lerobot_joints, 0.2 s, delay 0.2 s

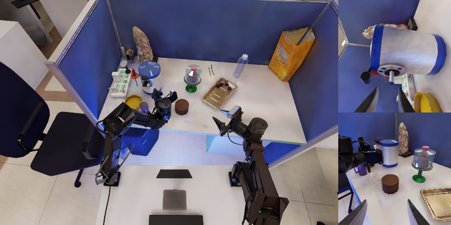R joints -14 41 14 16 -56 -10, 260 -210 192, 70 70 -13, 70 -71 1, 55. L joints -40 116 56 57 -63 80, 441 103 139, 94 33 -9, -4 -16 -99, 29. Camera -172 12 916, 52 1 -85, 1 -100 -1
{"right_j1.pos": -13.6, "right_j2.pos": 41.4, "right_j3.pos": 14.2, "right_j4.pos": 16.5, "right_j5.pos": -55.8, "right_j6.pos": -10.4, "right_grip.pos": 63, "left_j1.pos": -40.5, "left_j2.pos": 115.7, "left_j3.pos": 56.1, "left_j4.pos": 56.6, "left_j5.pos": -62.7, "left_j6.pos": 79.9, "left_grip.pos": 33}

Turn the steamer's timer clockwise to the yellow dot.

{"right_j1.pos": -13.6, "right_j2.pos": 41.4, "right_j3.pos": 14.2, "right_j4.pos": 16.5, "right_j5.pos": -55.8, "right_j6.pos": -10.4, "right_grip.pos": 63, "left_j1.pos": -40.1, "left_j2.pos": 115.1, "left_j3.pos": 56.3, "left_j4.pos": 55.1, "left_j5.pos": -63.7, "left_j6.pos": 78.9, "left_grip.pos": 34}
